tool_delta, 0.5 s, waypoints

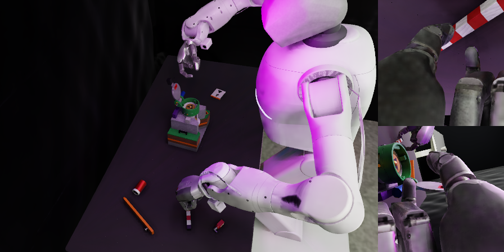R 19 748 1021, 41 18 -90, 52 -85 6, 29, tips -49 -75 200, -46 -111 199, -28 -77 98, -6 -78 91, 12 -85 82. L -2 956 539, -2 100 -1, -100 -2 -4, 26, tips -47 79 196, -45 112 195, -26 79 99, -6 81 93, 13 87 83. Camera 994, 0 72 69, 100 0 0

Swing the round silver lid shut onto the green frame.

R488484518514501489503t500500500i500501500 L500500500500500500502t500500500i500500500
